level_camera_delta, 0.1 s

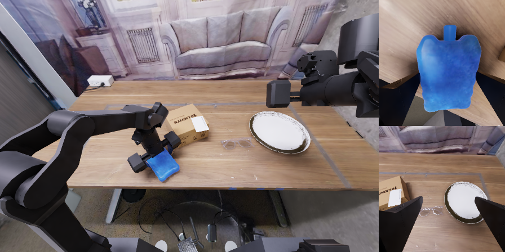R 274 250 346, 0 63 77, 100 -1 1, 86. L -121 513 301, 6 100 4, 79 -7 61, 85. Camera 542, -1 73 69, 100 1 0

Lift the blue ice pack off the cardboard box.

L498471499501500500481
